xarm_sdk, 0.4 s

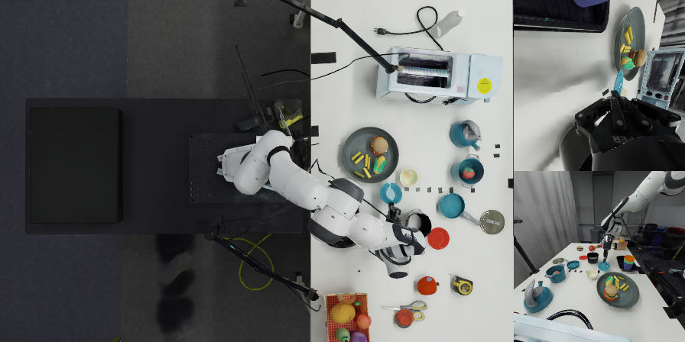R 566 -179 75, 15 72 -67, 12 66 74, 4. Camera -50 -53 1992, 2 1 -100, 100 -1 2
arm.set_servo_cartesian([566.5, -179.1, 75.1, 132.4, 0.4, 169.0])
arm.set_gripper_position(37)

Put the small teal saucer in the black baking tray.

arm.set_servo_cartesian([566.2, -177.2, 79.2, 131.2, -0.2, 169.5])
arm.set_gripper_position(0)
